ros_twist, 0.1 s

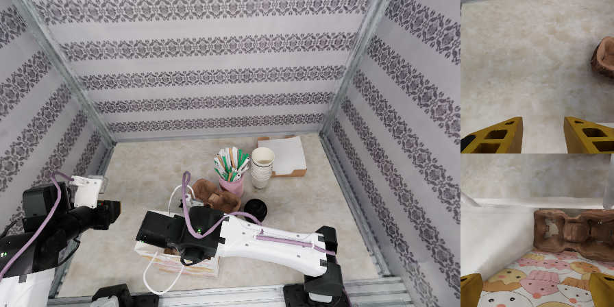R 137 100 257, 35 33 -87, -13 -91 -40, 78. L 222 296 297, 70 -10 -71, -14 -99 0, 30. Camera -65 -38 849, 63 -2 -77, -5 -100 -2

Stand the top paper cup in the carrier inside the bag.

right_twist: {linear: {x: 0.010, y: -0.017, z: 0.105}, angular: {x: 0.14, y: -0.05, z: 0.00}}
right_gripper: {position: 0.079}
left_twist: {linear: {x: 0.000, y: 0.000, z: 0.000}, angular: {x: 0.00, y: 0.00, z: 0.00}}
left_gripper: {position: 0.030}
